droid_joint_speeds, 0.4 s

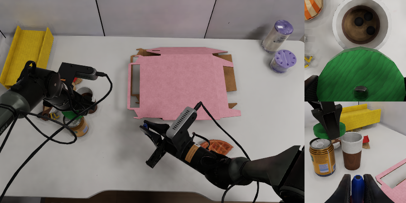R joints 51 101 -22 -3 -62 1, 240 16 174, 56 80 -21, 82 -57 0, 11. L joints -15 93 -58 0 49 -1, 315 229 140, 17 -4 -99, -24 -97 0, 77. Camera 10 5 863, 40 -1 -91, 0 -100 1

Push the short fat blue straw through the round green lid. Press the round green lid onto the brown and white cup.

[0.01, 0.00, 0.00, 0.02, 0.00, -0.01, 1.00, 0.00, 0.00, 0.00, 0.00, 0.00, 0.00, 0.34]
